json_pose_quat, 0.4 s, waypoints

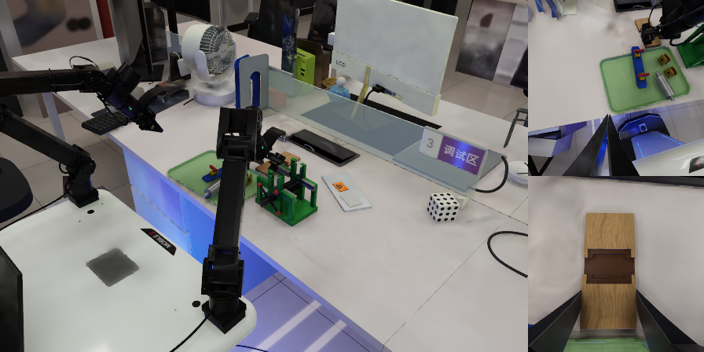R 489 16 12, 51 0 -86, 0 -100 0, 68. L 246 242 161, 62 -16 -77, -26 -97 0, 0. Camera -377 -765 754, 61 57 -55, 68 -73 0
{"right": {"position": [0.489, 0.016, 0.012], "rotation": [0.001, -0.965, 0.000, -0.262], "gripper": 0.068}, "left": {"position": [0.246, 0.242, 0.161], "rotation": [0.042, 0.932, -0.123, 0.337], "gripper": 0.000}}

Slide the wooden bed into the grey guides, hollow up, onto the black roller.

{"right": {"position": [0.485, 0.015, 0.043], "rotation": [-0.001, -0.967, -0.001, -0.255], "gripper": 0.027}}
